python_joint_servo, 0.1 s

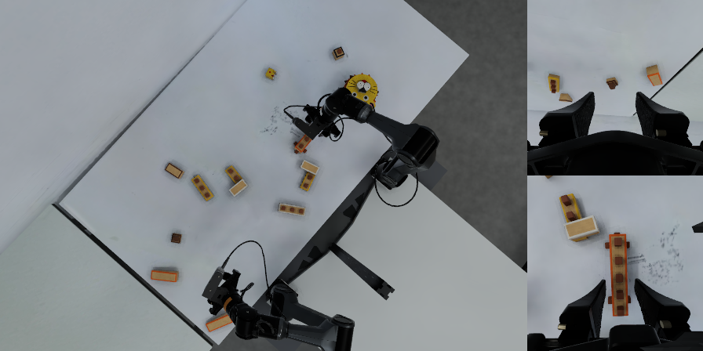R joints 1 92 -63 18 64 -96, 296 -223 74, 0 26 -97, 100 2 1, 47. L joints 31 48 -40 -17 53 28, 213 366 168, 56 10 -82, -18 98 -1, 54. Camera 284 52 1340, 3 -3 -100, -75 -66 0
right.servo_j([0.021, 1.613, -1.094, 0.314, 1.112, -1.675])
right.gripper.move(0.047)
left.servo_j([0.537, 0.836, -0.704, -0.303, 0.927, 0.490])
left.gripper.move(0.054)

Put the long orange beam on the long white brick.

right.servo_j([0.034, 1.649, -1.079, 0.320, 1.078, -1.689])
right.gripper.move(0.048)
left.gripper.move(0.055)
